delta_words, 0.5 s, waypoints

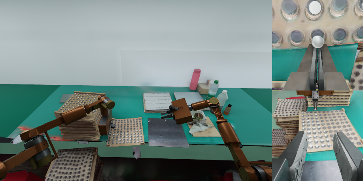R 163 542 572, -90 42 7, 8 0 100, 21. L -187 710 583, 0 100 -1, -5 -1 -100, 0. Base. Camera 742, 0 54 84, 100 0 0

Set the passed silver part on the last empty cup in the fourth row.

R tipaway 0 close 1 L right 3 down 5 tipaway 0 close 1 B500500500
